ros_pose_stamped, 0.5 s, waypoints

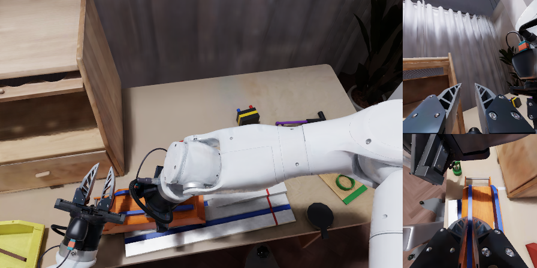R 343 79 110, 1 48 -88, 100 -3 -1, 8. L 404 158 220, 84 -38 38, -33 -92 -20, 23. Camera 88 -12 817, 54 -8 -84, -14 -99 0
right_pose: {position: {x: 0.3434, y: 0.0790, z: 0.1101}, orientation: {x: -0.697, y: -0.673, z: -0.174, w: 0.176}}
right_gripper: {position: 0.0082}
left_pose: {position: {x: 0.4035, y: 0.1583, z: 0.2205}, orientation: {x: 0.528, y: -0.174, z: 0.826, w: 0.088}}
left_gripper: {position: 0.0232}

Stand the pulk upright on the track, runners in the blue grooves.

right_pose: {position: {x: 0.3429, y: 0.0778, z: 0.1199}, orientation: {x: -0.697, y: -0.673, z: -0.175, w: 0.175}}
right_gripper: {position: 0.0000}
left_pose: {position: {x: 0.4036, y: 0.1583, z: 0.2203}, orientation: {x: 0.528, y: -0.175, z: 0.826, w: 0.087}}
left_gripper: {position: 0.0238}
